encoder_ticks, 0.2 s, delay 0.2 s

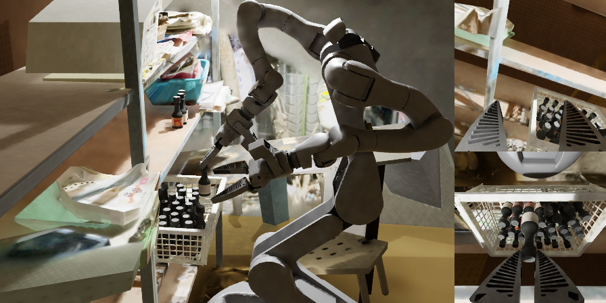R joints 48 -15 -145 -148 -33 -54 61, 442 -58 -51, 63 0 -78, -1 100 -1, 26. L joints 142 -17 -10 -167 -17 32 -11, 349 252 2, 92 -2 -39, 11 -94 31, 119. Camera 113 1715 652, 13 -93 -34, -99 -14 0
2600,1882,399,359,1673,1435,2744,26,3660,1859,1939,147,1849,2413,1925,119

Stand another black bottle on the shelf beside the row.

2827,1684,408,287,1792,1618,2719,14,3660,1859,1939,147,1849,2413,1925,119
